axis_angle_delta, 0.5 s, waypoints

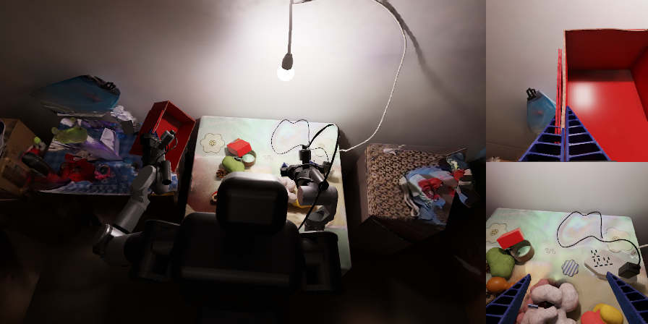R 440 -214 257, 81 14 -57, 16 -99 -2, 103. L 555 413 272, 96 22 -15, 0 -59 -81, 4. Camera -168 -14 1337, 48 2 -88, 7 -100 1

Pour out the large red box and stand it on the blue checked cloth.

left position: -1.5 6.0 -2.5; rotation: -0.93 0.28 0.25 16.5; gripper: 0.0
